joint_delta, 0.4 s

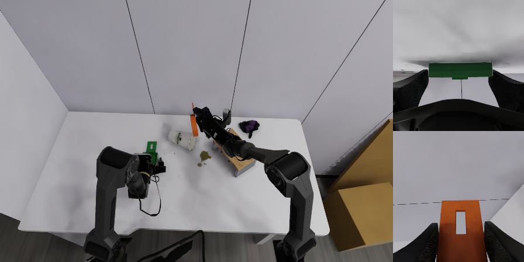R joints 30 116 -69 -8 -35 91, 492 7 213, 80 58 -16, -11 -13 -99, 43. L joints -22 125 -29 -19 -62 0, 381 221 19, 85 -2 -53, 3 100 1, 93. Camera -116 30 977, 56 -2 -83, -2 -100 1

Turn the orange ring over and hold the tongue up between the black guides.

R500500500500500500489 L470369530493571446506
